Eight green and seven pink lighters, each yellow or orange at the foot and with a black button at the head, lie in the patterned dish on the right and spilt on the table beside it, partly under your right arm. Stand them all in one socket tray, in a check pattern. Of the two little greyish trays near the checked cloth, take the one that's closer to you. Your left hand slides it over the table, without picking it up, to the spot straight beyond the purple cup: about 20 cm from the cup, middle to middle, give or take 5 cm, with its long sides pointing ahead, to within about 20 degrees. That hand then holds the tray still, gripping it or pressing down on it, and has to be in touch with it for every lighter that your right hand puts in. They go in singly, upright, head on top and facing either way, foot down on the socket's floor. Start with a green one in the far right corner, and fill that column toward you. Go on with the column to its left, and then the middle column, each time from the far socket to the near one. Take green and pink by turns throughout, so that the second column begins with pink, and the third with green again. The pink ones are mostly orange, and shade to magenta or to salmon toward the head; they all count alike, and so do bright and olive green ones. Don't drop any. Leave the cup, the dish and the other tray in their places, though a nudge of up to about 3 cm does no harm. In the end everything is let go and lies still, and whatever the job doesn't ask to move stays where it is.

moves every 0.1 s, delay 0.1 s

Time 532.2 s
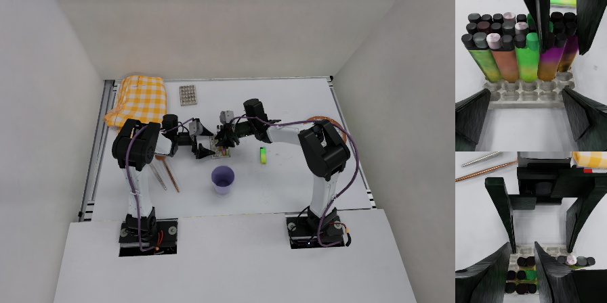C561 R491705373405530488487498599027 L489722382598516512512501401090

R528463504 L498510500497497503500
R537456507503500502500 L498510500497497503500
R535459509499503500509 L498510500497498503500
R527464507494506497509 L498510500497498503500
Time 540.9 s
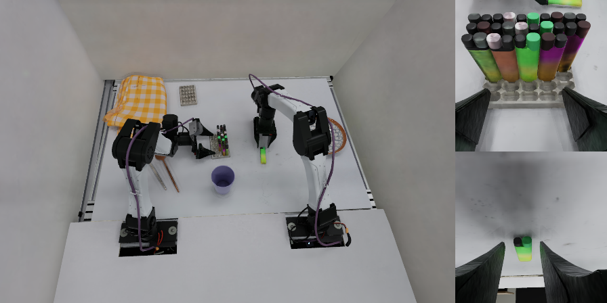C561 R542724380498598482600501496040 L489722382598516512512501401090

R500506501 L498510500497497503500
R500503500 L498510500497497503500
L498510500497497503500
L498510500497498503500
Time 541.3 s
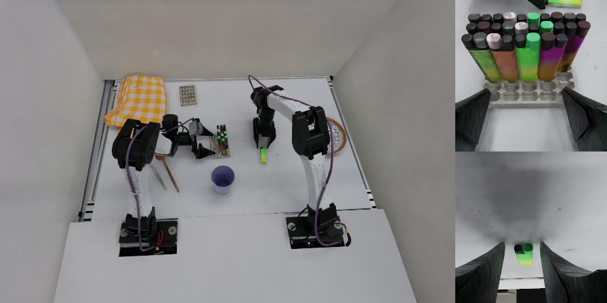C561 R542726380498598481600501495040 L489722382598516512512501401090

L499510500497498503500
L498510500497497503500
L498509500497497503500
L498510500497497503500
L498510500497497503500
L498510500497497503500
L498510500497497503500
L498510500497498503500
L498510500497498503500
L498510500497497503500
R500499500500500500468 L499509500497497503500
R500499500500500500468 L498509500497497503500
R500499500500500500475 L498510500497497503500
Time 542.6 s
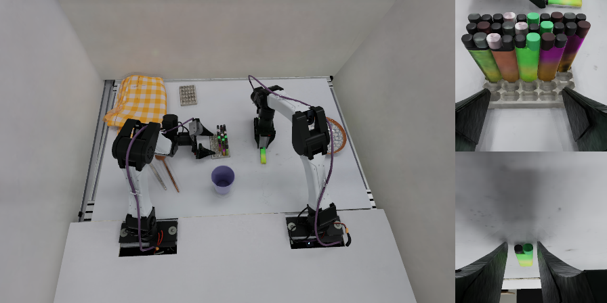C561 R542726380498598481600501495027 L489722382598516512512501401090

R500499500500500500487 L498510500497497503500
R500498500500500500487 L498510500497497503500
R500498500500500500487 L498510500497497503500
R500493500 L499510500497498503500
R500489500 L498510500497497503500
R500475500 L498510500497497503500
R500462502 L498510500497497503500
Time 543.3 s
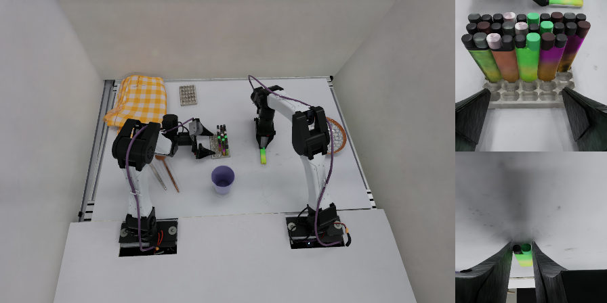C561 R542726380499598480600500495022 L489722382598516512512501401090

R499453504 L498510500497498503500
R500450502 L498510500497497503500
R501462498 L498510500497497503500
R502473496 L498510500497497503500
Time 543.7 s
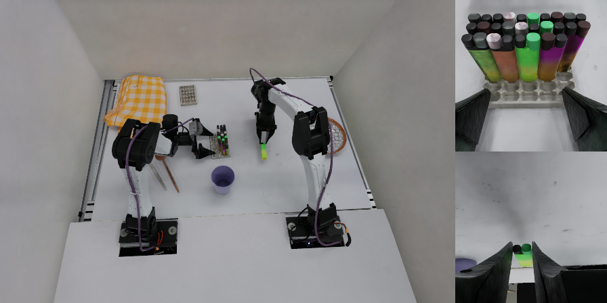C561 R541717381498598481600501495022 L489722382598516512512501401090

R501481497 L498510500497498503500
R500484500 L498510500497498503500
R499485502503500501490 L498510500497497503500
R499487503503500501490 L499509500497497503500
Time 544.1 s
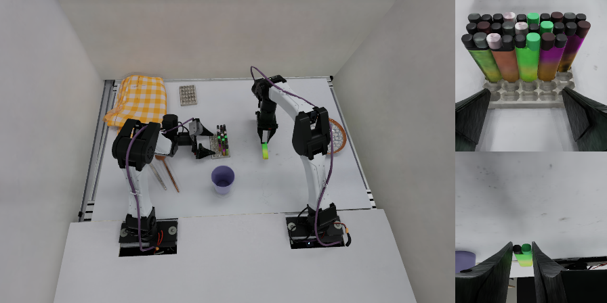C561 R542714380499598479600500495022 L489722382598516512512501401090

R499490502503500501490 L498509500497497503500
R499494502 L498510500497497503500
L498510500497497503500
R500502500 L499510500497498503500
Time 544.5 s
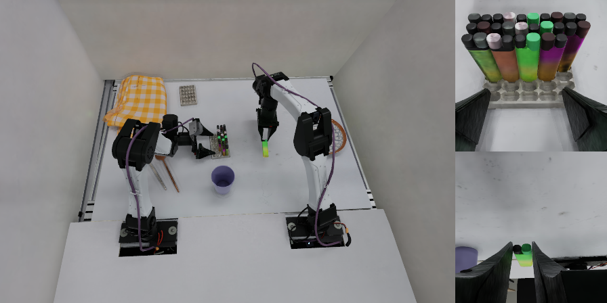C561 R542711381498598482600501495022 L489722382598516512512501401090

R500503500 L498510500497497503500
R500503500 L498510500497497503500
R500503500 L498510500497497503500
R500503500 L498510500497497503500
R500503500 L498510500497497503500
R500503500 L498509500497498503500
R500503500 L498510500497497503500
R500503500 L498510500497497503500
R500503500 L498510500497497503500
R500503500 L498510500497497503500
R500503500 L498510500497497503500
R500503500 L498510500497498503500
R500503499 L498510500497497503500
R500502499 L498510500497497503500
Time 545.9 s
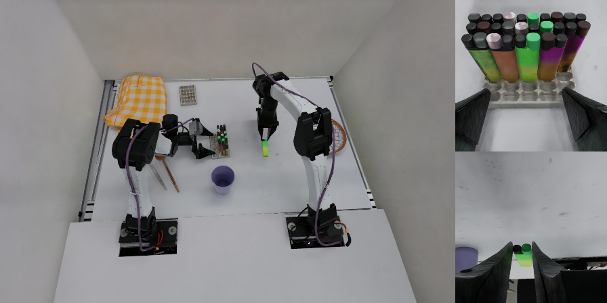C561 R542710381498598482600501495022 L489722382598516512512501401090

R500502499 L498510500497497503500
L498510500497498503500
L498509500497497503500
R495493498502495506490 L498510500497497503500
R490485497505491511490 L498510500497497503500
R486477496508486517490 L498510500497498503500
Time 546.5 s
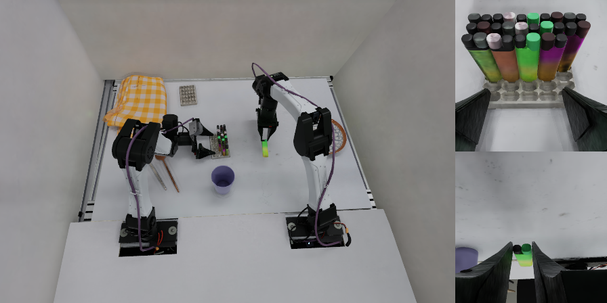C561 R542711380498598482600501496022 L489722382598516512512501401090

R481466499512484521490 L498510500497498503500
R478459501515482524490 L499510500497497503500
R477460502516481524490 L499509500497497503500
R476465500515480524490 L498509500497497503500
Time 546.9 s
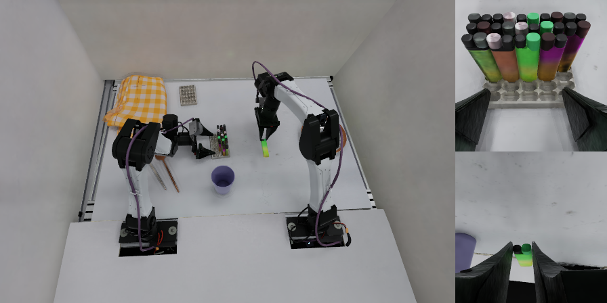C561 R539705379486598488598515509022 L489722382598516512512501401090

R476468500514480523490 L498510500497498503500
R475469500515479523490 L498510500497497503500
R474468500515479523490 L498510500497497503500
R473468499516479523490 L498510500497497503500
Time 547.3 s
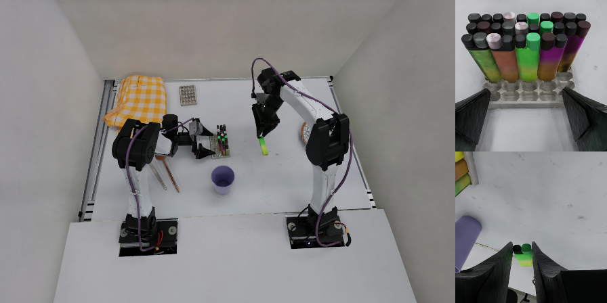C561 R535698377470595494592530526022 L489722382598516512512501401090

R471467499517479523490 L498510500497497503500
R471468498518479523490 L498510500497497503500
R470468499518478523490 L498510500497497503500
R469469499519478523490 L498510500497497503500
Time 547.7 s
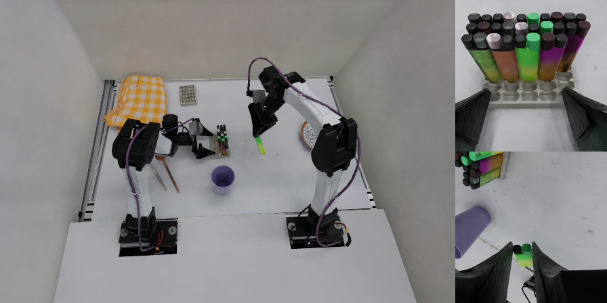C561 R529692375456590498580540545022 L489722382598516512512501401090

R468470500520478523490 L498510500497497503500
R467472499520479523490 L498510500497498503500
R466471499521479523490 L498510500497497503500
R465471500521479523490 L499510500497497503500
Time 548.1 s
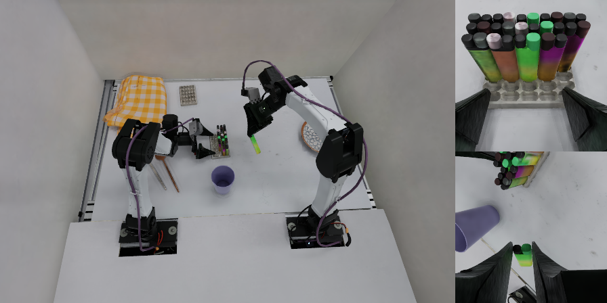C561 R523688373443582500564545562022 L489722382598516512512501401090

R465471499522478523490 L498510500497497503500
R465471499522478523490 L498510500497497503500
R465471499523478523490 L498510500497497503500
R465470499523479523490 L498510500497497503500
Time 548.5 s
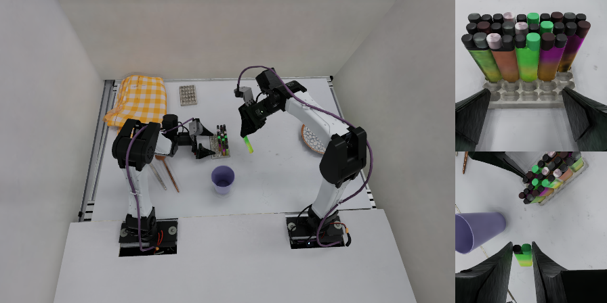C561 R515685372431572500546544577022 L489722382598516512512501401090

R466469499524479523490 L498510500497497503500
R466469498524479524490 L498510500497497503500
R466468498525478524490 L498510500497498503500
R466469497525478524490 L498510500497497503500
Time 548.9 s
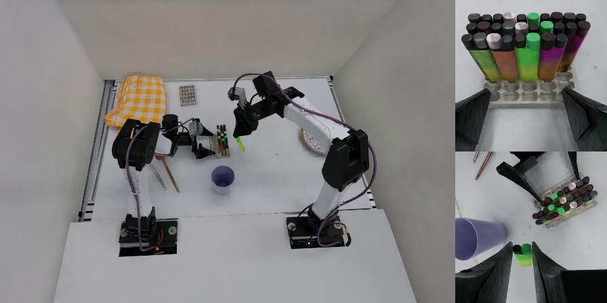C561 R508683370421562498526537589022 L489722382598516512512501401090

R466468497526478523490 L498510500497497503500
R467469496526479523490 L498510500497497503500
R467468495526479523490 L499510500497498503500
R468467495526479524490 L498510500497497503500
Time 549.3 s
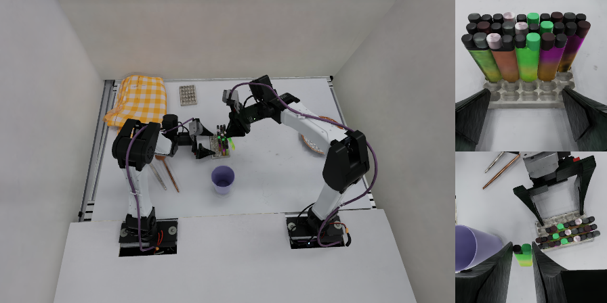C561 R500681368414550493506524597022 L489722382598516512512501401090

R468467495526479524490 L498510500497497503500
R472478496522484519490 L498510500497497503500
R476492498516488513490 L498510500497498503500
R483506499512492508490 L498510500497498503500
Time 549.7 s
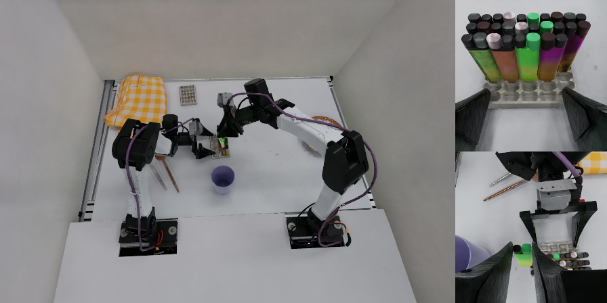C561 R493679367409540488490508599022 L489722382598516512512501401090

R487515501509494505490 L498510500497497503500
R490525503507495502490 L499509500497497503500
R491531505506496501490 L499509500497497503500
R493531507505497501490 L498510500497497503500
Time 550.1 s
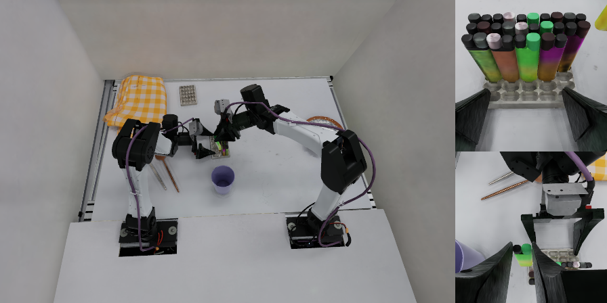C561 R490684365409539486486504599022 L489722382598516512512501401090

R496529507505498502490 L498510500497497503500
R496518507506498504490 L498510500497497503500
R497513508506498505490 L498510500497497503500
R498509509507498505490 L499510500497498503500
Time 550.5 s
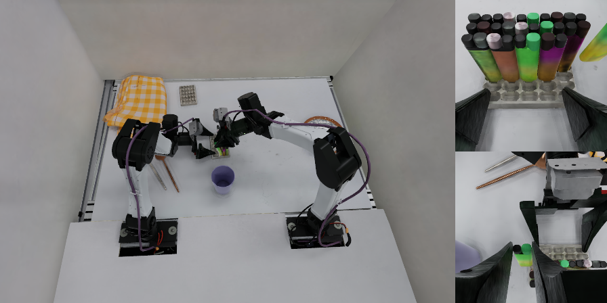C561 R490694365410541485486505599022 L489722382598516512512501401090

R499509509506498505490 L498510500497497503500
R500509509505498504490 L498510500497497503500
R501508509505498504490 L498510500497497503500
R501507510505498504490 L498510500497497503500
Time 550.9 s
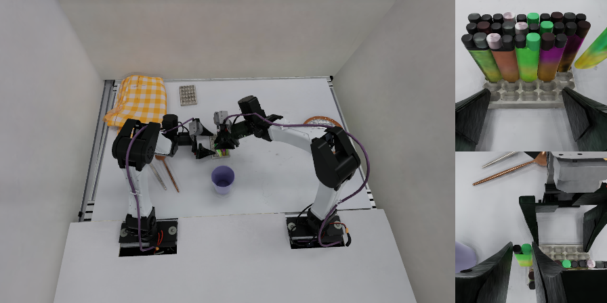C561 R490697365410541485485504599022 L489722382598516512512501401090

R502507510504498504490 L498510500497498503500
R501505509504498504490 L498510500497497503500
R501504509504498504490 L499510500497497503500
R501504507503498504490 L498510500497497503500
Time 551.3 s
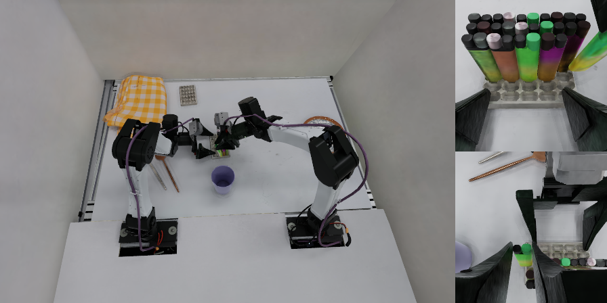C561 R491699365410542486486503599022 L489722382598516512512501401090

R500502508503498505490 L498510500497497503500
R500502507503498505490 L498510500497497503500
R499500506503497505490 L498510500497497503500
R499499505503497504490 L498510500497497503500
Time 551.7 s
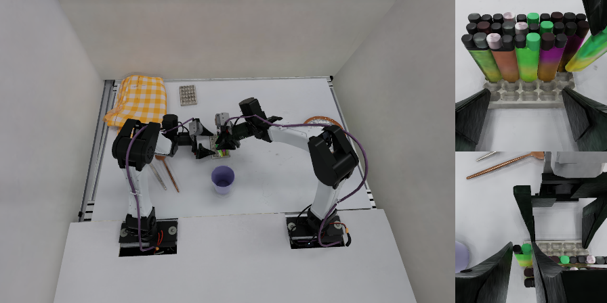C561 R492700366410541486486502599022 L489722382598516512512501401090

R498498505503497504490 L498510500497497503500
R498498505503497504490 L499510500497498503500
R498497505502497504490 L498510500497498503500
R499496504502498504490 L498510500497497503500
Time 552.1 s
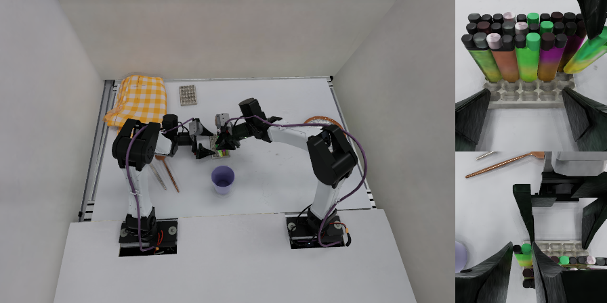C561 R492701366410541486485501599022 L489722382598516512512501401090

R498494502502499503490 L498510500497497503500
R497494501502499502490 L499510500497498503500
R498496500 L498510500497498503500
R499497499 L498510500497497503500
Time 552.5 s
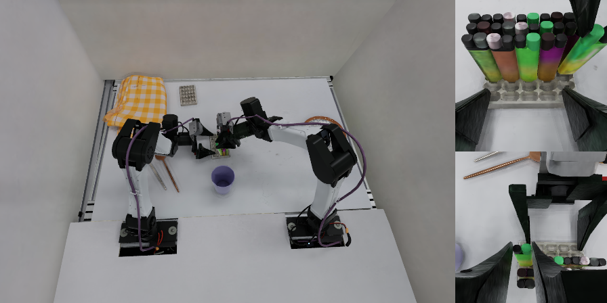C561 R492701368409538485484499599022 L489722382598516512512501401090

R499498500 L498509500497497503500
R499498500 L498510500497497503500
R499498500 L499510500497498503500
R499498500 L498510500497497503500
R500498500 L498510500497497503500
R500498500 L498510500497497503500
R499498500 L498510500497498503500
R500498500 L498510500497498503500
L498510500497497503500
L499509500497497503500
L499509500497497503500
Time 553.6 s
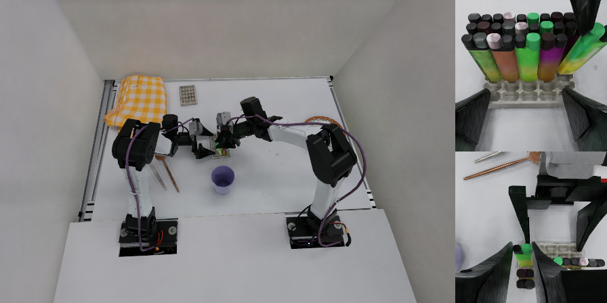C561 R491700368409538485484499599021 L489722382598516512512501401090

L498510500497497503500
L498510500497498503500
L498510500497497503500
R500500500500501500490 L498510500497497503500
R500502500501502500490 L498510500497497503500
R501504500 L498510500497497503500
R501506500 L498510500497498503500
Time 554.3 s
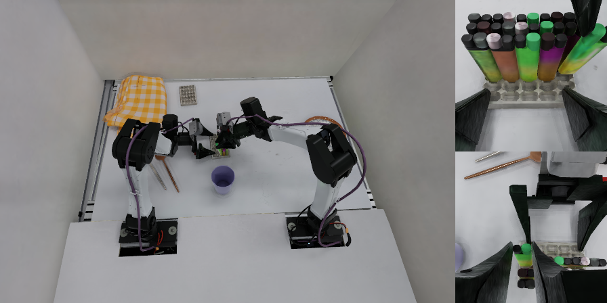C561 R491701368409538485484499599021 L489722382598516512512501401090

R502508499 L498510500497497503500
R503510498 L499510500497497503500
R503512498 L498510500497497503500
R503512498 L498510500497498503500
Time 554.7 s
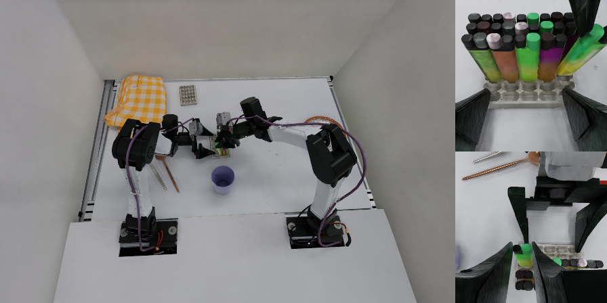C561 R491700368408538486484498599021 L489722382598516512512501401090

R502513498 L498510500497497503500
R501514498498502499490 L498510500497497503500
R501514498498502499490 L498510500497497503500
R501515498498502499490 L498510500497497503500
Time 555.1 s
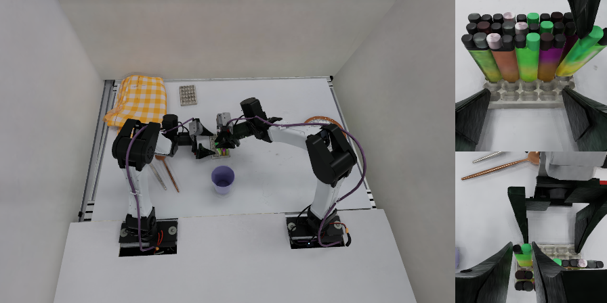C561 R491701368408537486484497599021 L489722382598516512512501401090

R501515498498502499490 L498510500497497503500
R502515498498502498490 L498510500497497503500
R502515498497502498490 L498510500497497503500
R503515498497502498490 L498510500497498503500
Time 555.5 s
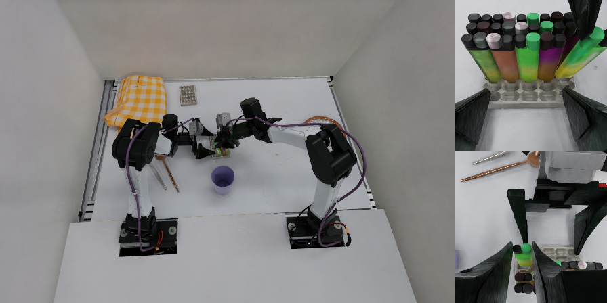C561 R490700368408537487484496599021 L489722382598516512512501401090

R503515498497502498490 L498510500497498503500
R503515498497502498490 L498510500497497503500
R502511499498501498490 L499509500497497503500
R501508500 L498510500497497503500
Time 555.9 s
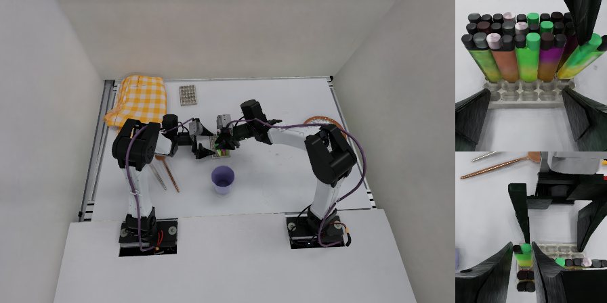C561 R491703367408537487485497599021 L489722382598516512512501401090

R500505500 L498510500497497503500
R500504500 L498510500497498503500
R500504500 L498510500497497503500
R500504499 L498510500497497503500
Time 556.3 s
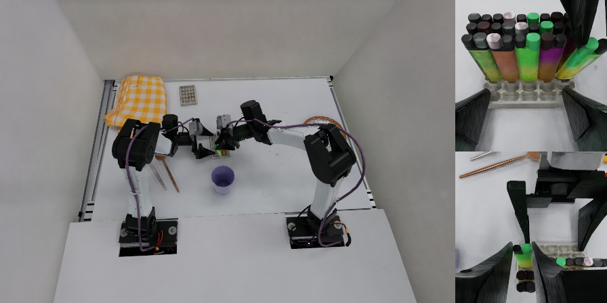C561 R491704368408538488486498599021 L489722382598516512512501401090

R500501499 L498510500497497503500
L498510500497497503500
L498510500497497503500
L498510500497497503500
L498510500497497503500
L498510500497497503500
L498510500497497503500
L498510500497497503500
L499510500497498503500
L498510500497497503500
L498510500497497503500
L498510500497497503500
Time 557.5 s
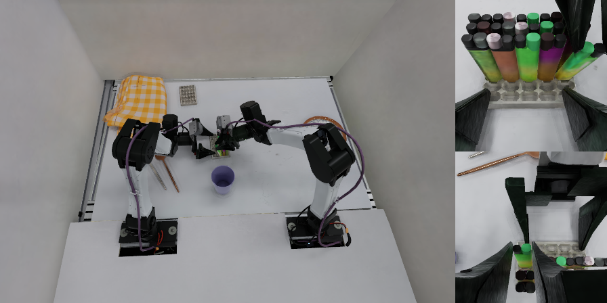C561 R491704368408538488486498599021 L489722382598516512512501401090

L498510500497497503500
R501499499499500500514 L498510500497497503500
R500499500 L498510500497497503500
R500498500 L498510500497497503500
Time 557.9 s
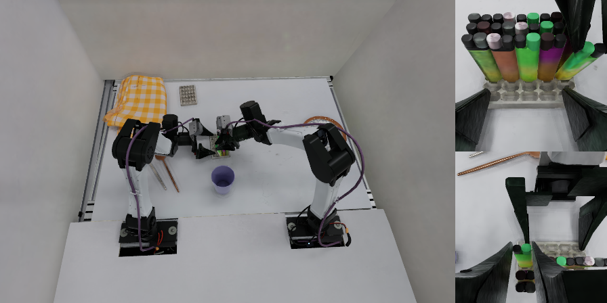C561 R491705367409539487485499599027 L489722382598516512512501401090

R499496503501501501493 L498510500497497503500
R499494504502501501492 L498510500497497503500
R500492504502501501493 L498510500497497503500
R501487505 L498510500497497503500
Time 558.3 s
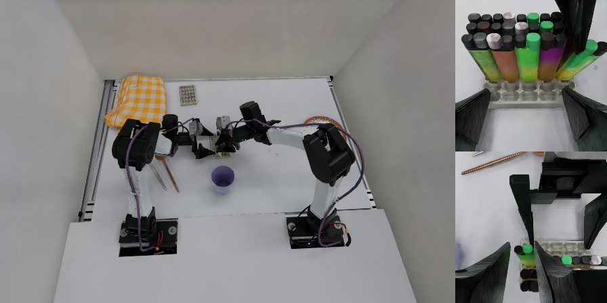C561 R492705366409539486485501599027 L489722382598516512512501401090

R502482505503501502500 L498510500497498503500
R508473507503501502500 L498510500497497503500
R513466508504501503500 L498510500497497503500
R525458510505501504500 L498510500497497503500
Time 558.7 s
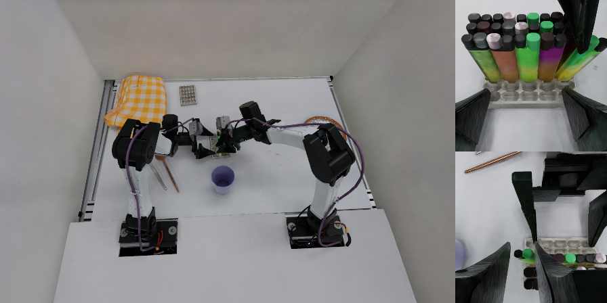C561 R492705366410541485485505599027 L489722382598516512512501401090

R535452511507500505500 L498510500497498503500
R540453505507499505533 L498510500497498503500
R538459498506498504533 L498509500497497503500
R532467491505497504525 L499509500497497503500
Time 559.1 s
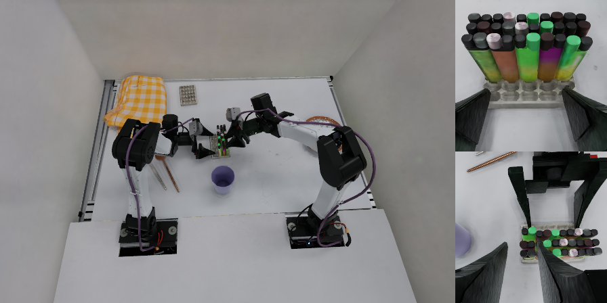C561 R502696369409541488489504599045 L489722382598516512512501401090

R520475491505496504500 L499509500497497503500
R517479492505496504532 L498510500497498503500
R516482493504497503532 L498510500497497503500
R516481495505498503523 L499510500497497503500
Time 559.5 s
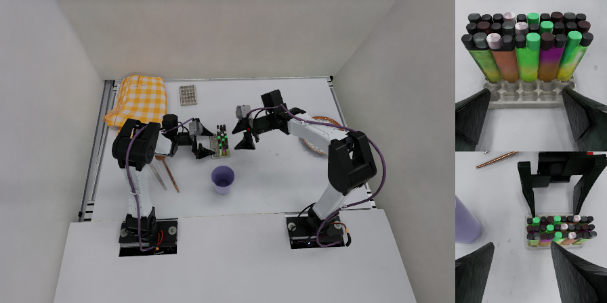C561 R509692367410541487487504599076 L489722382598516512512501401090

R516478496505498504500 L498510500497497503500
R513478497506498504500 L498510500497497503500
R511479498506498505500 L498510500497497503500
R510479498506498505500 L498510500497497503500
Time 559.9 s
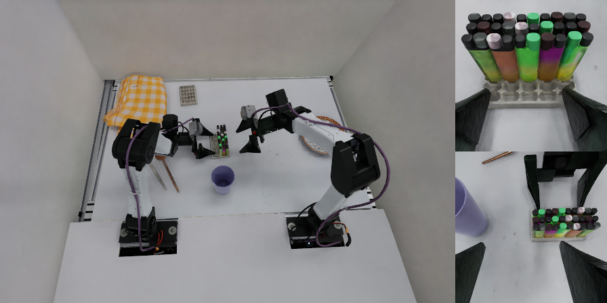C561 R513691366410541486487505599087 L489722382598516512512501401090

R510479499506498505500 L498510500497497503500
R509479499506498505500 L498510500497498503500
R506480500507498505500 L498510500497498503500
R503481501507498505500 L499510500497497503500
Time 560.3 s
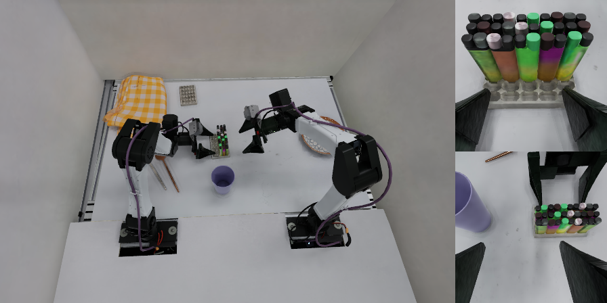C561 R516690365410541486487505599087 L489722382598516512512501401090

R502481502507499505500 L499509500497497503500
R502482502507499505500 L498510500497497503500
R502482503507499505500 L498510500497497503500
R501482502506499504500 L498510500497497503500
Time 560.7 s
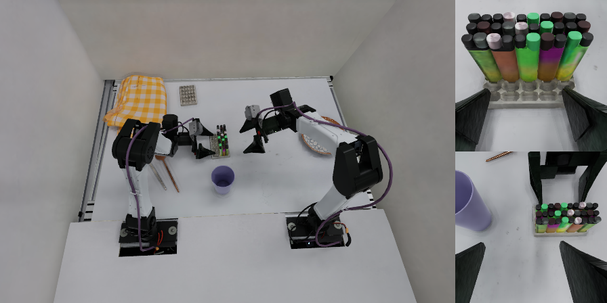C561 R516689365410541486487505599087 L489722382598516512512501401090

R501485502505499504500 L499510500497498503500
R500490502504499503500 L499510500497497503500
R500496501 L498510500497497503500
L498510500497497503500
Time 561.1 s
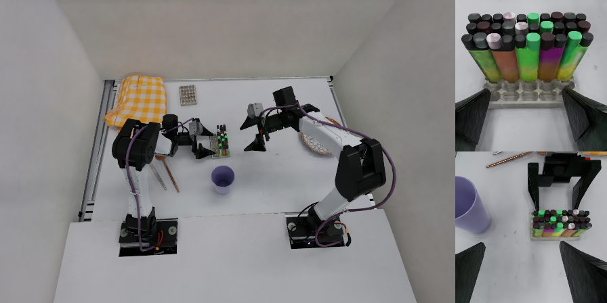C561 R516685365408538487485499599087 L489722382598516512512501401090

L499510500497498503500
L498510500497497503500
L498510500497497503500
L498510500497497503500
L498510500497497503500
L499510500497498503500
L498510500497497503500
L498510500497497503500
L498510500497498503500
L499510500497498503500
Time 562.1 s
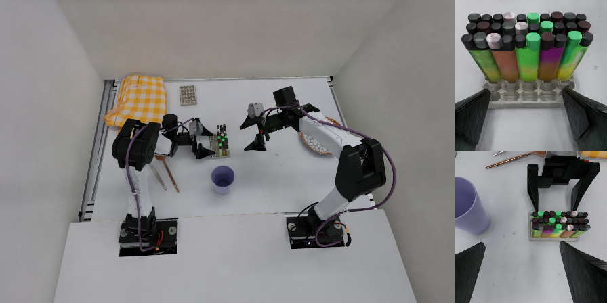C561 R516685365408537487485498599087 L489722382598516512512501401090

L498510500497497503500
L498510500497497503500
L498510500497497503500
L498510500497497503500
L498510500497497503500
L499506500497497503500
L499502500497497503500
L499497500497498503500
L498492500497498503500
L499485500498497503500
L499478500498498502500
L500471501498498502500
L501463501
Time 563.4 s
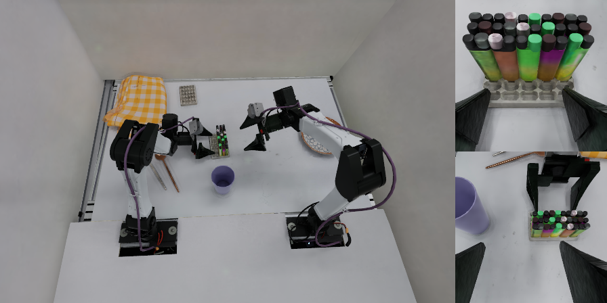C561 R516685365408537487485498599087 L488721381597519514515497401090

L500455502
L499447504505501498500
L492446506507501498500
L484447508508501498500
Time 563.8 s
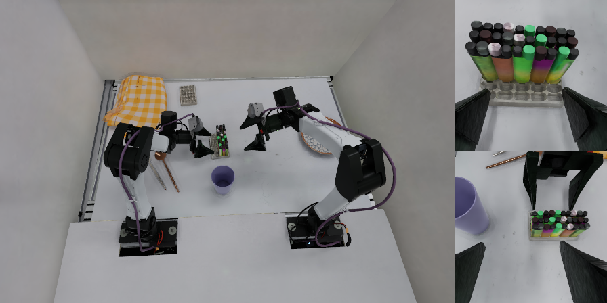C561 R516685365408537487485498599087 L487716379596522514516491402090

L486455509508502498500
L493463507508503497500
L502469503508505496500
L505472501508506496500
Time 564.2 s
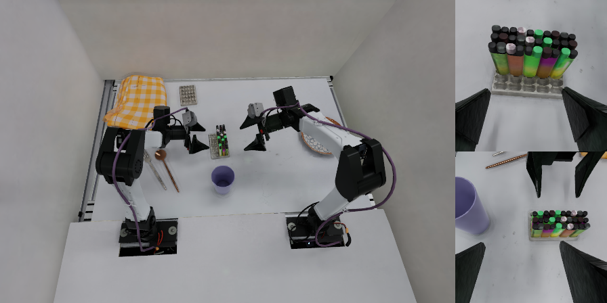C561 R516685365408537487485498599087 L482711381595524517520491402090

L505471502509506496500
L505470503509505495500
L505471504509504496500
L504477503508503497500
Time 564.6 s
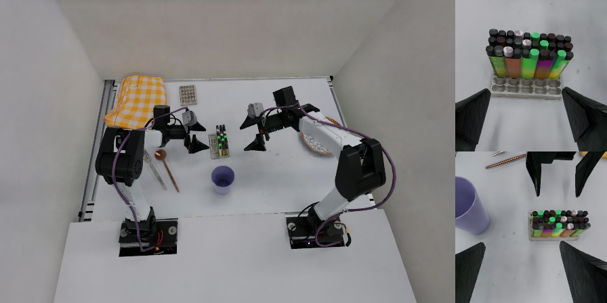C561 R516685365408537487485499599087 L483708381596523515517493402090

L503486503505502498500
L502496502
L501502501
L500504501
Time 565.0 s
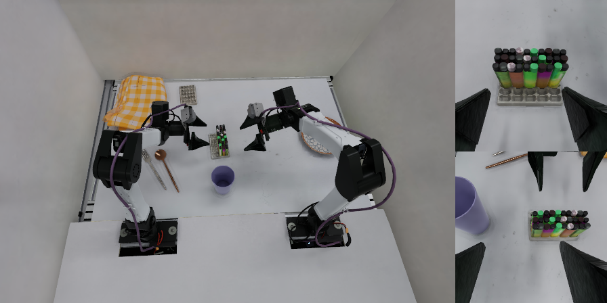C561 R516685365408537487485499599087 L483703382597519514515498401090

L500504501
L500504501
L500504500
L500504500
